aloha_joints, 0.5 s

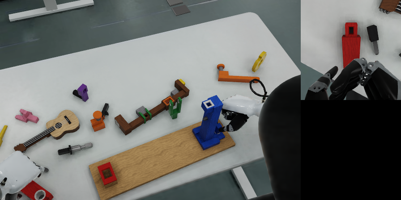R joints 47 -48 9 90 -80 -5 -7, 399 -141 45, -16 78 -60, 98 21 1, 14, tips -46 127 177, -52 166 196, -52 124 145, -72 130 134, -91 136 124. L joints -29 68 -27 -81 132 17 -23, 357 397 53, -7 -7 -99, 67 -74 0, 57, tips 50 101 185, 53 191 195, 55 125 144, 76 130 135, 96 133 126. Camera -14 172 858, 56 -15 -82, -26 -97 0
[-0.507, 1.181, -0.466, -1.419, 2.300, 0.302, -0.409, 0.62, 0.050, 0.101, 0.185, 0.053, 0.191, 0.195, 0.055, 0.125, 0.144, 0.076, 0.130, 0.135, 0.096, 0.133, 0.126, 0.827, -0.836, 0.159, 1.579, -1.393, -0.093, -0.129, 0.15, -0.046, 0.127, 0.177, -0.052, 0.166, 0.196, -0.052, 0.124, 0.145, -0.072, 0.130, 0.134, -0.091, 0.136, 0.124]

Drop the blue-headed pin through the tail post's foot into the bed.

[-0.502, 1.159, -0.457, -1.399, 2.312, 0.313, -0.400, 0.67, 0.051, 0.102, 0.185, 0.053, 0.191, 0.195, 0.055, 0.125, 0.144, 0.076, 0.130, 0.135, 0.096, 0.133, 0.126, 0.825, -0.835, 0.159, 1.583, -1.393, -0.097, -0.142, 0.35, -0.046, 0.124, 0.178, -0.052, 0.173, 0.196, -0.052, 0.124, 0.145, -0.072, 0.130, 0.134, -0.091, 0.136, 0.124]
